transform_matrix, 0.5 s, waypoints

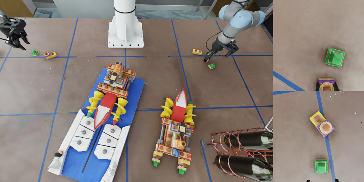R 167 -633 75, 1 0 -100, 99 -17 0, 49. L 240 582 16, 0 0 -100, 53 -85 0, 31. Camera 795 8 705, -42 7 -91, 6 100 5
right matrix: 0.170 0.985 0.005 0.167 0.985 -0.170 0.004 -0.633 0.005 0.005 -1.000 0.075; gripper: 0.049
left matrix: 0.847 0.532 -0.001 0.240 0.532 -0.847 0.002 0.582 0.000 -0.002 -1.000 0.016; gripper: 0.031

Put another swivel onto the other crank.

right matrix: 0.164 0.986 0.005 0.167 0.986 -0.164 0.004 -0.633 0.005 0.004 -1.000 0.074; gripper: 0.050
left matrix: 0.771 0.637 -0.001 0.230 0.637 -0.771 0.001 0.573 0.000 -0.001 -1.000 0.066; gripper: 0.000
